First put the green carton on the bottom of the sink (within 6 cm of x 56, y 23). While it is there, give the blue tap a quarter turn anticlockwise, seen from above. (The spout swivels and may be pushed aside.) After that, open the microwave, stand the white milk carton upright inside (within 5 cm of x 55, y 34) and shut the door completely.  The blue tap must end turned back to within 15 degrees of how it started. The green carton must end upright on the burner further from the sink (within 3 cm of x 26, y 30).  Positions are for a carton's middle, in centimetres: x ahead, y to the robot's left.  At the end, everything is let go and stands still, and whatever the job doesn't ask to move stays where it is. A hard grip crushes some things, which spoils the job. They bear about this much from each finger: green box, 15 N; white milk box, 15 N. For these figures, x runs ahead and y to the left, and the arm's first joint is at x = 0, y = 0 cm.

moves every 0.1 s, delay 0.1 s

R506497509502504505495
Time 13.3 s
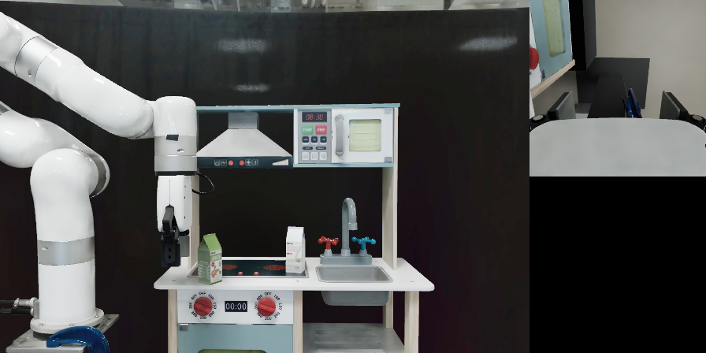C502 R462544462500600497501503600089e361448467

R513493517504508511495
R523488528506513518487
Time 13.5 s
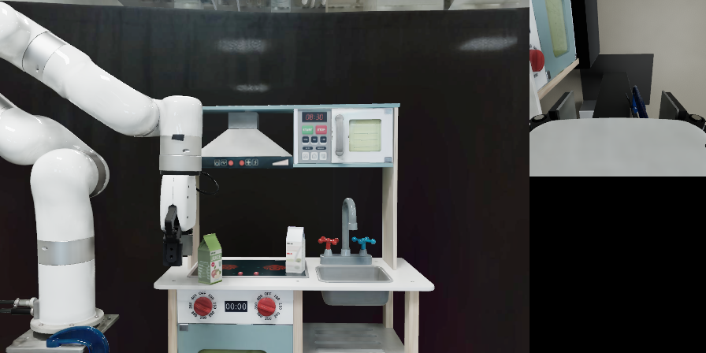C502 R463544465494600499506501600086e367443467

R531484538508518523489
R536482541509518525483
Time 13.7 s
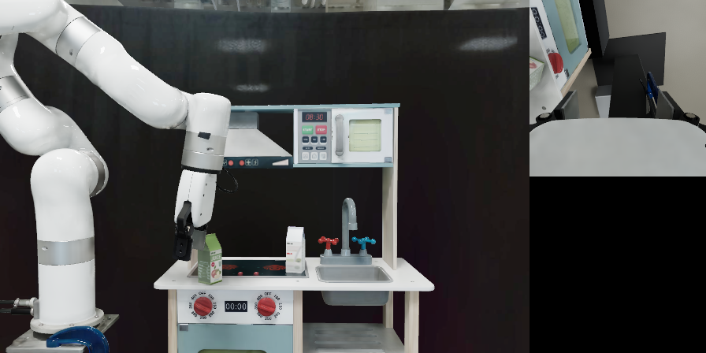C502 R467541472479598507519497598079e384434466

R538482541509519524488
R533488541509519524483
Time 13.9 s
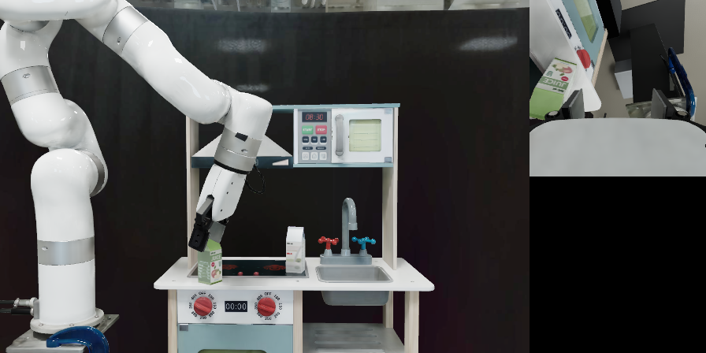C502 R474537481462591518534496594070e404429466

R528493540509519523488
R512505530507514517493
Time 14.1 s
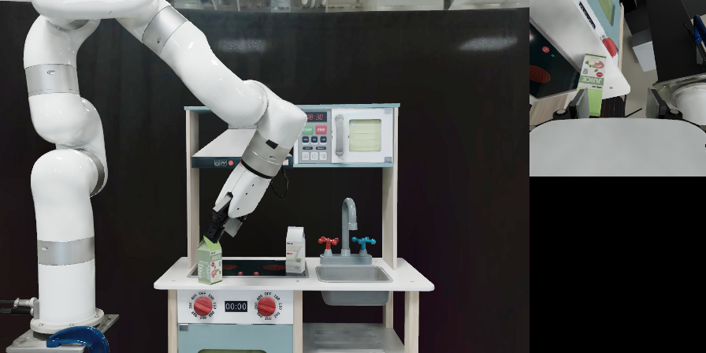C502 R480535490450581531549497587060e419429466

R499514519505509511500
R494509509502505507500
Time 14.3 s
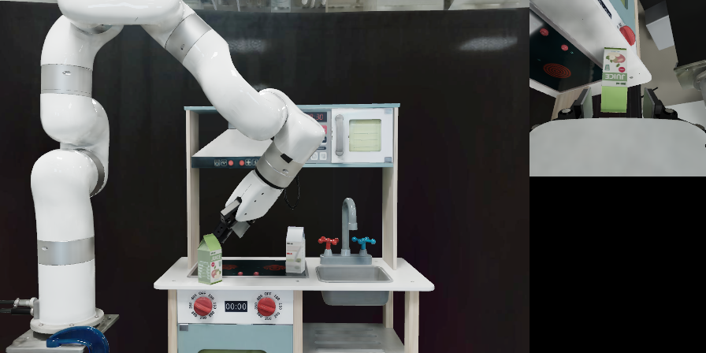C502 R481537497444572541558499581056e429430466

R497503501
hold
